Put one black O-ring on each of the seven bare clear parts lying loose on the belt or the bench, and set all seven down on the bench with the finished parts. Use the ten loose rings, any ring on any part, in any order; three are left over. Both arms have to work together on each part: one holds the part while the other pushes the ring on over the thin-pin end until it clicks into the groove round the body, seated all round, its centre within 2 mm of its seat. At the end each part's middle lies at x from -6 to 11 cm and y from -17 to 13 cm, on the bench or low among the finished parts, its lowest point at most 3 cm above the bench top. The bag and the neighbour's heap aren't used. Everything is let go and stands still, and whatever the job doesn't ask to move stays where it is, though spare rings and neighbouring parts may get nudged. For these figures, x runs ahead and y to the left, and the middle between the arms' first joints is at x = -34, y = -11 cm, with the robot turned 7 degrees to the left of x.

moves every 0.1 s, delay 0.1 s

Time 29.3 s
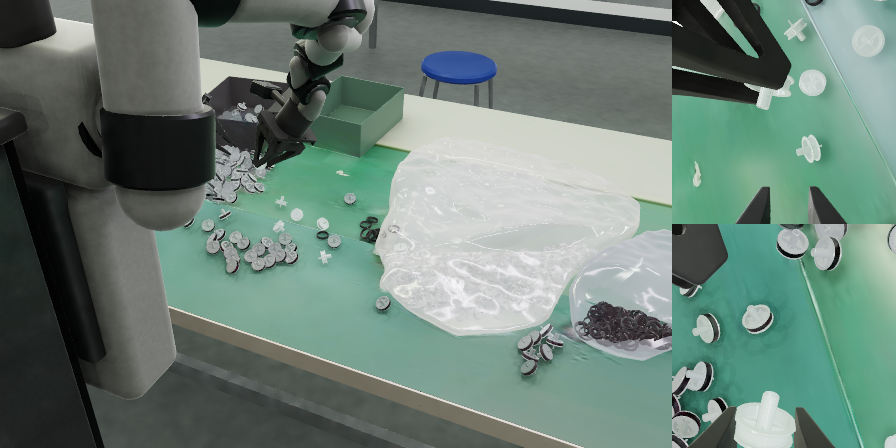C534 R464645512443581509563537568021e495552437 L454641519579560485441566453014e361575474

R493496498498488503500 L506499497501503492500
R493497498499489502500 L505500496500502495500
R493499497498490503500 L504498498
R494499498498491503500 L504497500
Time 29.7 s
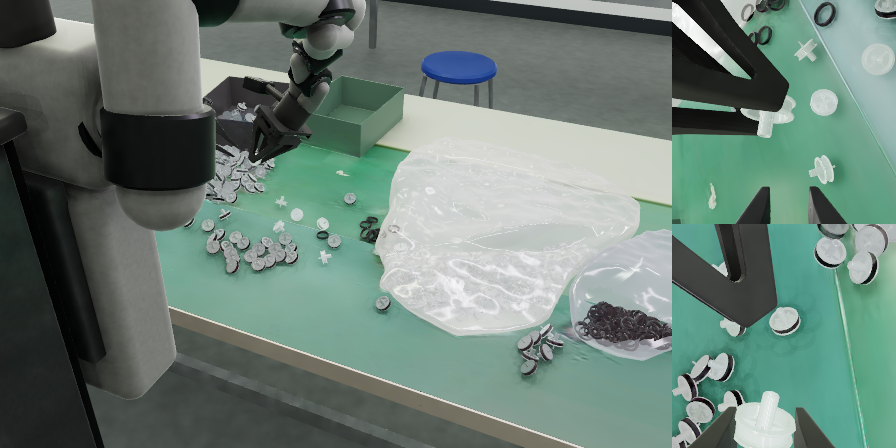C534 R463643512439579500552540576021e492553438 L455642518581555482443569455014e362578474

R495500497498492502500 L503497500
R495500499499494502500 L503497500
R494499499499492502500 L503498499
R495499497498490503500 L504498499
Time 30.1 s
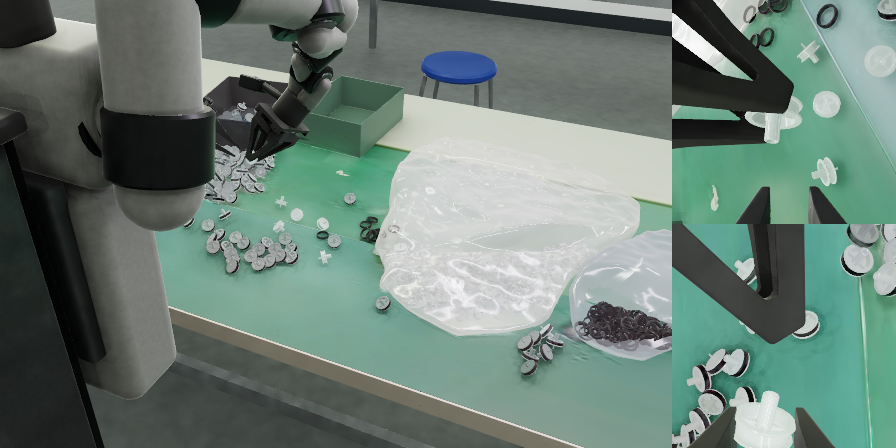C534 R461642512437577492542543580021e489554440 L455642518582555482444569455014e362578474

R496500498499493502500e496507503 L503499499
R497502499 L502498500
R499504497 L502498500
R502504497 L502498500
